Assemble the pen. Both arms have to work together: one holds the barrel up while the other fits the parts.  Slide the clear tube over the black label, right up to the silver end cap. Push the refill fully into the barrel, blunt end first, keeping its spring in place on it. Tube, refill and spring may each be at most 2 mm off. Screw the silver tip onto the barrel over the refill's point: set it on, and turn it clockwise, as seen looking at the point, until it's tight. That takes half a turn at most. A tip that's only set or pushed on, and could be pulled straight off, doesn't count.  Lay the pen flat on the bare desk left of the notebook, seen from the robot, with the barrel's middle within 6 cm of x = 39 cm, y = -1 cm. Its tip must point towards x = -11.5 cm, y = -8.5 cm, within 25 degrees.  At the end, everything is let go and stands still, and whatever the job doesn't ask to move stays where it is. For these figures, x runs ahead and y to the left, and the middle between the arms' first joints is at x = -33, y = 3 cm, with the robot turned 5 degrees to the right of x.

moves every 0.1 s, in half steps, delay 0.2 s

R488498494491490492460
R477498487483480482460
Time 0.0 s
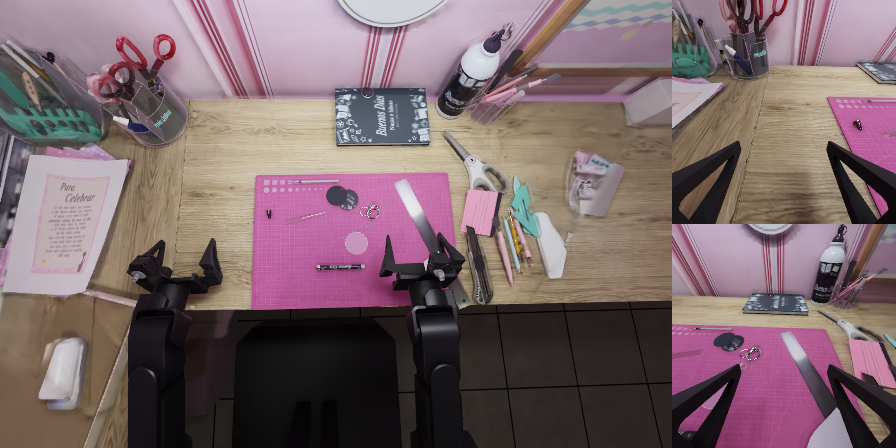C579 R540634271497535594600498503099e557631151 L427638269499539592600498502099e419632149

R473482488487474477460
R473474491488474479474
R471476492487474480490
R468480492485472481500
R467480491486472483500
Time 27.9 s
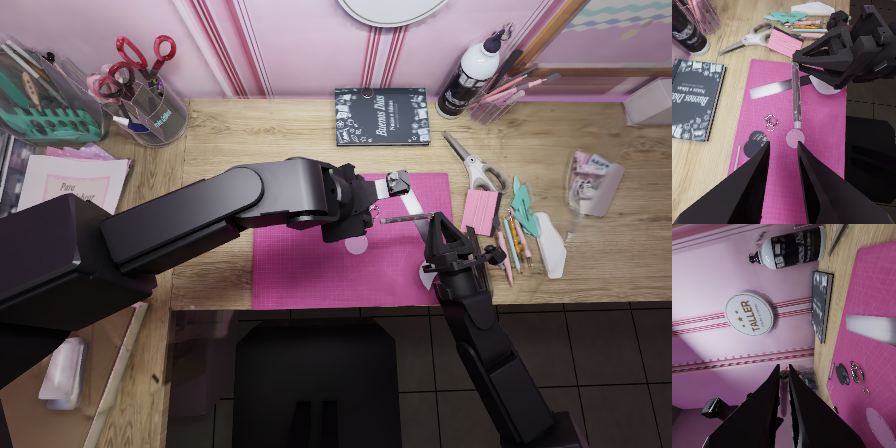C579 R547620279476498597483599497009e597611165 L513613277557582508513501401031e416558245

L432524536503496495500
L434532545502496493500
L434536552502492496500
L432542556500490497500
L436546554502492496500
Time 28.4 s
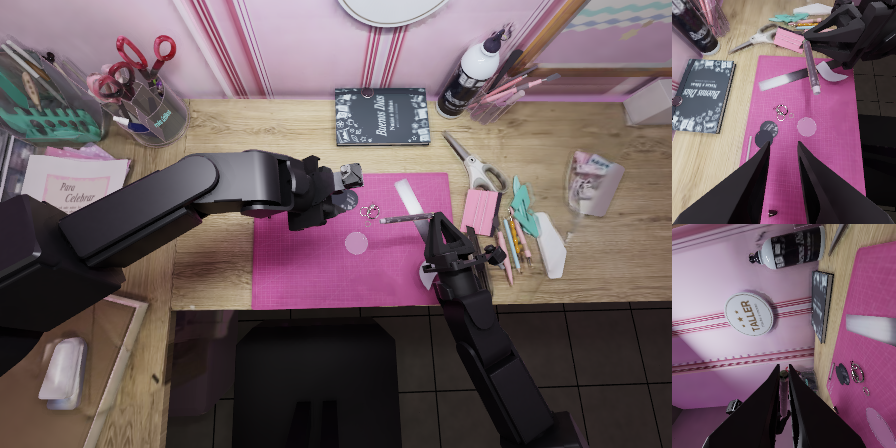C579 R547620279476498597483599497009e597611165 L501617285562578510511504401031e409560242

L440548553503490498500
L443552550500492497500
L446558551500494497500
L450562553502490499500
L475558536
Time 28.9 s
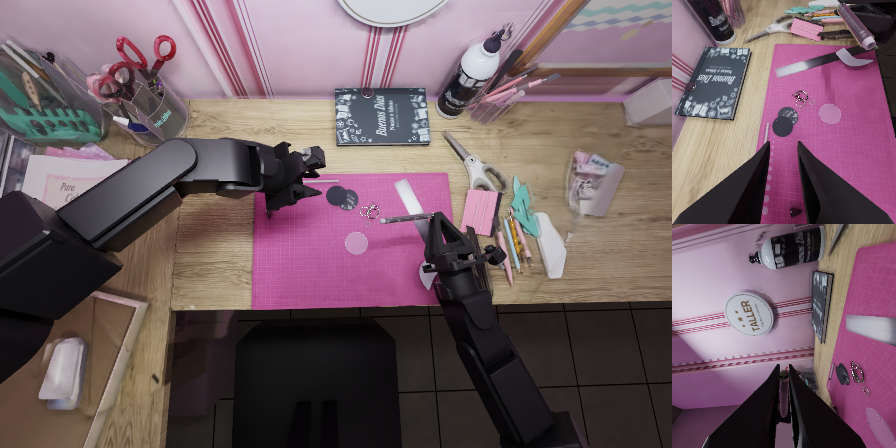C579 R547620279476498597483599497009e597611165 L490627297567573513513506401031e409563242

L488552520500498500500
L492544516
L487538513
L487532510500498500500
L491528507
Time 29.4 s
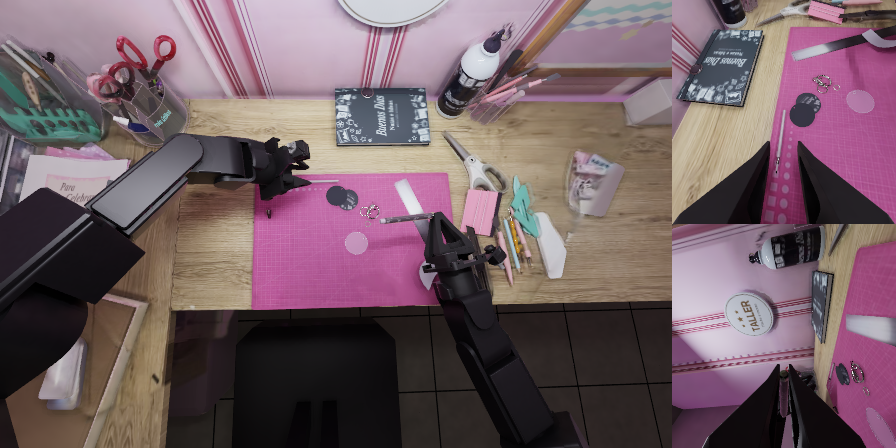C579 R547620279476498597483599497009e597611165 L487637303568572516515507401031e415565243

L491526505
L494522502
L497520500
L499522498
L499524496
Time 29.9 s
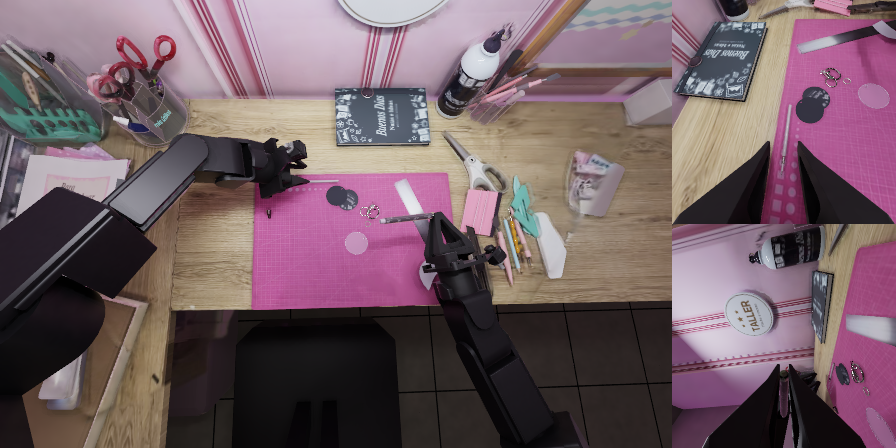C579 R547620279476498597483599497009e597611165 L486640305568571516516507402031e419567243

L499520496
L496514495
L498510497
L499508496
L498508497
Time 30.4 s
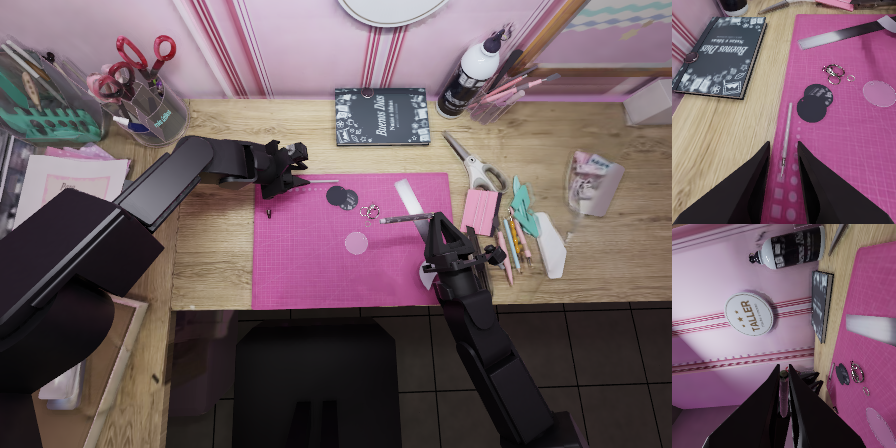C579 R547620279476498597483599497009e597611165 L487642305568571516516507402031e421567244

L499508496
L499508496
L499508496
L499508496
L499508496
L499508496
L499508496
L499506496
L499504496
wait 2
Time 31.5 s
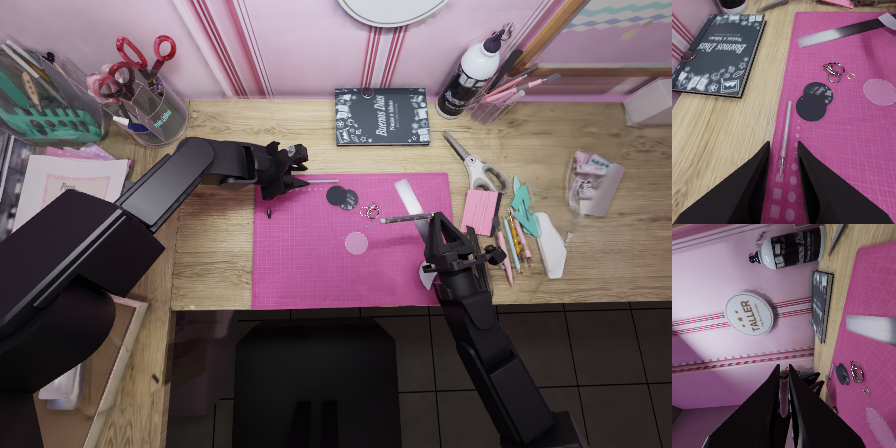C579 R547620279476498597483599497009e597611165 L486643304568572516516507401031e422568243

hold
L497510500500500500491
L492520503500500500491
L492526503500498500495
L495518504
L497512502
L499512506
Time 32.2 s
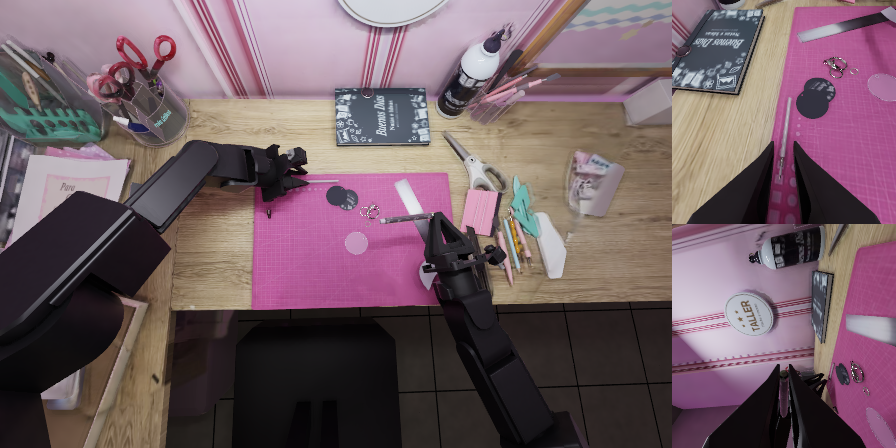C579 R547620279476498597483599497009e597611165 L486647304569571516516507401022e424569243

L502514503
L503514500
L498512501
L497512502
L497508502
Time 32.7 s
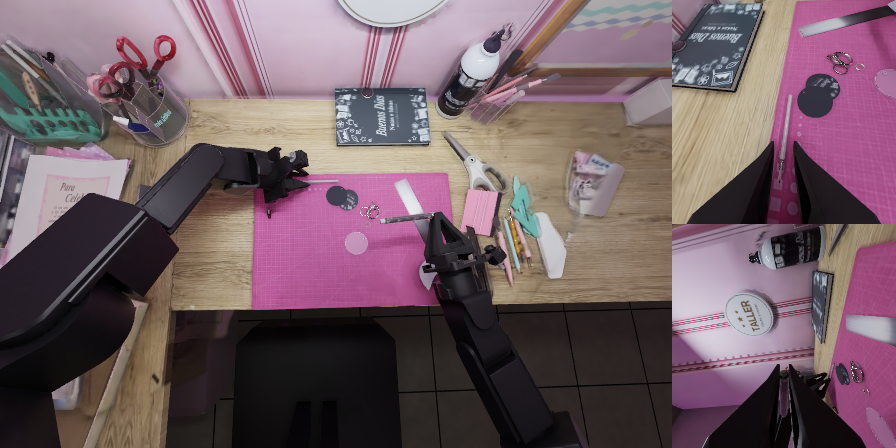C579 R547620279476498597483599497009e597611165 L486649305569571516516507402022e426570243

L500504500
hold
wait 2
L501504502500500500492
L501508502500500500492
L498510501498500501492
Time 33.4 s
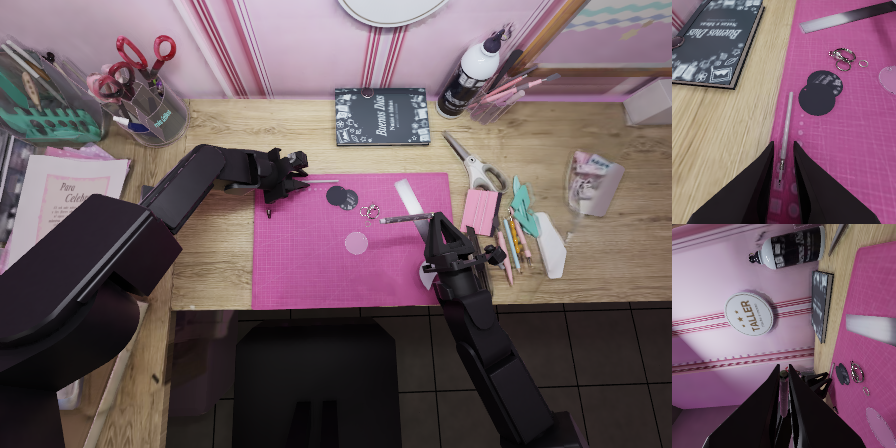C579 R547620279476498597483599497009e597611165 L486650305569571517516507402018e428571243

L497506500
L495504504
L496502501
L494502502
L496502501
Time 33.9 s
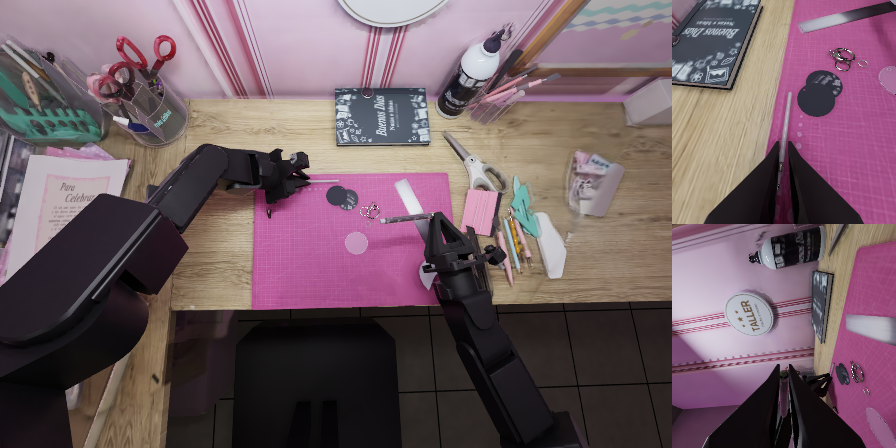C579 R547620279476498597483599497009e597611165 L487651305569571515516506401010e430571244

L496502501
L496502501
L496502501
L496502501501500502490
L496502501501500502490
L496502501
L496502501
L496502501
L497462490498500504497
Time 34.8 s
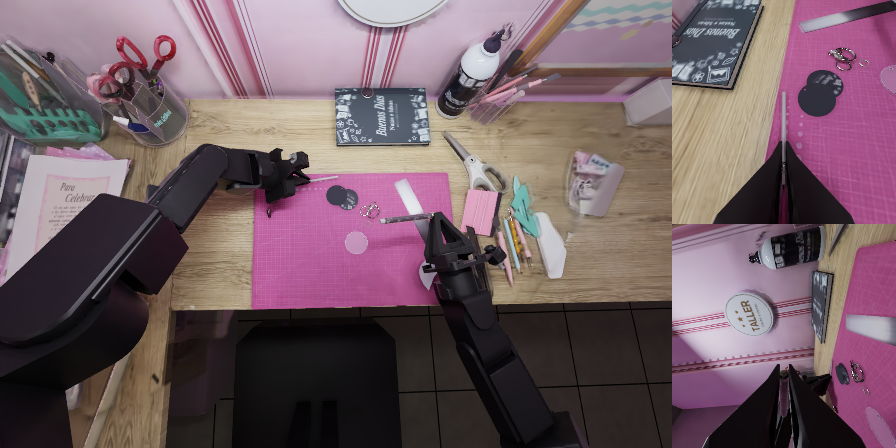C579 R547620279476498597483599497009e597611165 L487651305569571516516507401004e427570243

L498422478498500507497
L500392462498504501497
L507378461498504501497
L530370451500510500497
L532376444501510502497
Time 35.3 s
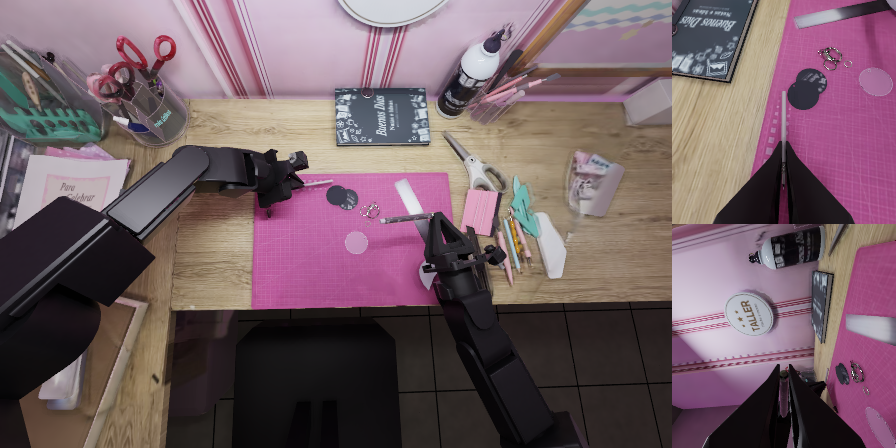C579 R547620279476498597483599497009e597611165 L483640299560579513519502402004e413567242

L524386437500508503497
L514390438501506504497
L519390437501506504497
L525390432501506504497
L531414437503506500497
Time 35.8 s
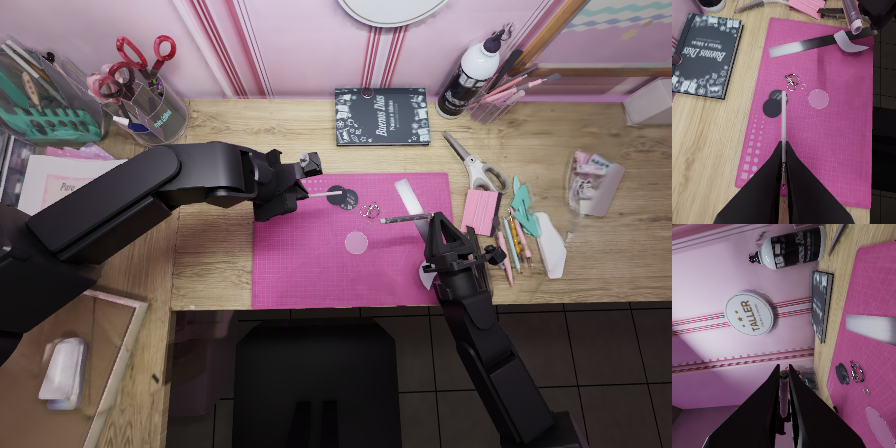C579 R547620279476498597483599497009e597611165 L488618284553584508516498401004e402559240

L532438444505506496497
L524460456
L517466466
L515480483
L516490495
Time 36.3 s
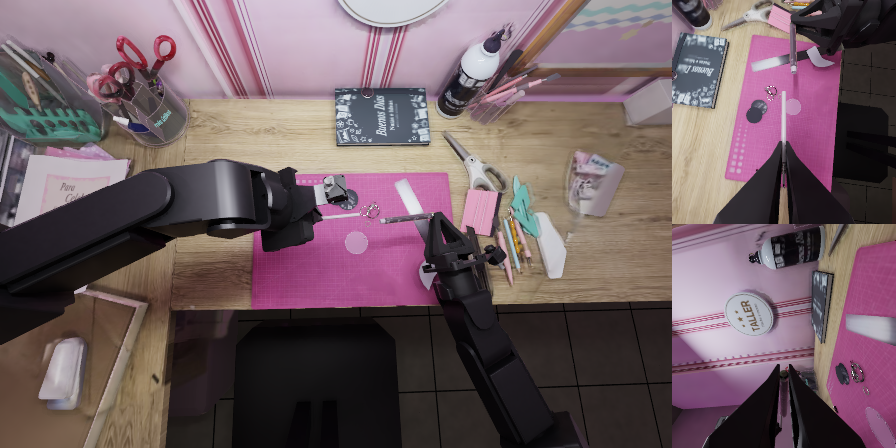C579 R547620279476498597483599497009e597611165 L495608272552585507515499401004e399555240

L513494500
L514496499
L516500498
L513502497
L510502500
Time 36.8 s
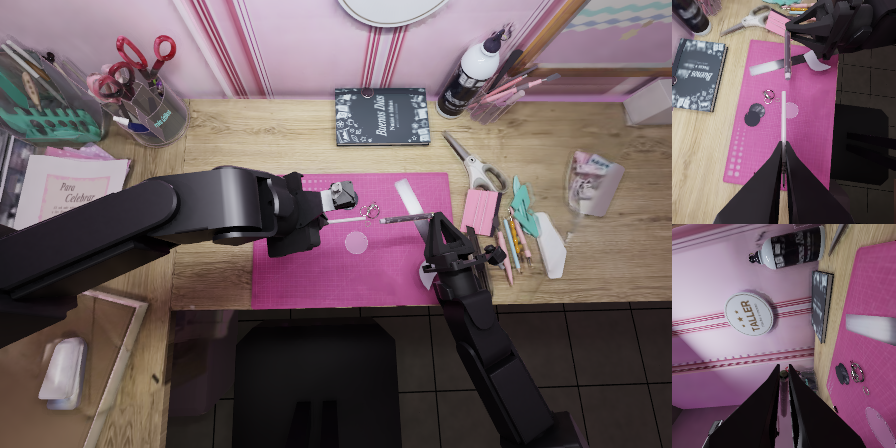C579 R547620279476498597483599497009e597611165 L498607271553585508514500401004e400555240

L507502502
L508504504
L510506503
L508504501
L506504501
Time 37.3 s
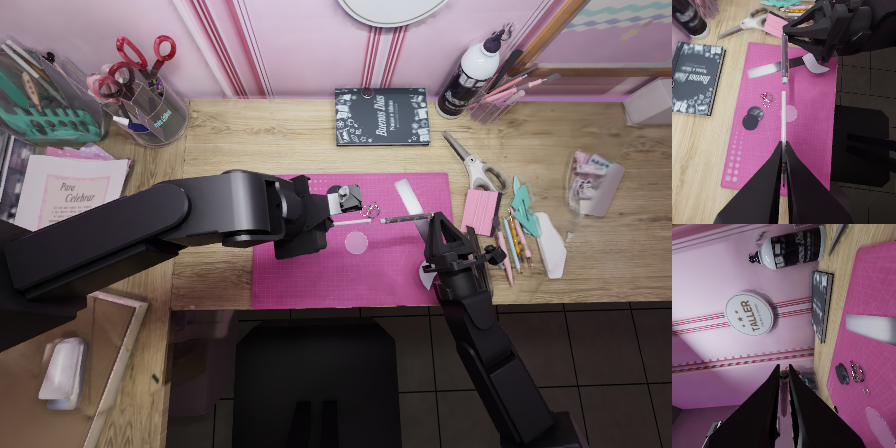C579 R547620279476498597483599497009e597611165 L500609271553584507514500401004e402556240

L502504503
hold
hold
hold
hold
